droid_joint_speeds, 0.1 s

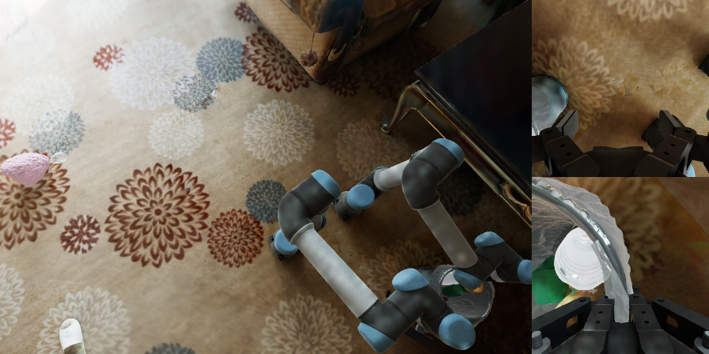R joints 8 -83 101 -109 -92 156, -504 -408 242, -2 4 -100, 54 -84 -5, 6. L joints -352 -99 82 -71 -85 -294, -373 -6 467, 6 -8 -99, 84 54 0, 85. Camera -12 331 1455, 26 -15 -96, -50 -87 0

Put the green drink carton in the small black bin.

[0.00, 0.00, 0.00, 0.00, 0.00, 0.00, 0.96, 0.00, 0.00, 0.00, 0.00, 0.00, 0.00, 0.00]
